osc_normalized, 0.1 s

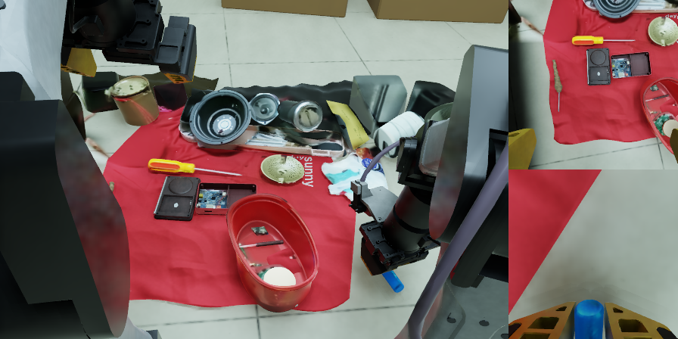R 264 -178 23, 14 7 -99, 44 -90 0, 17. L 277 174 326, 50 1 -87, -1 -100 -2, 94. Camera -142 7 551, 75 4 -66, 8 -100 3

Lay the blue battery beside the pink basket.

[-0.003, 0.000, 0.004, 0.000, 0.000, 0.000, 1.00, 0.000, 0.000, 0.000, 0.000, 0.000, 0.000, -1.00]
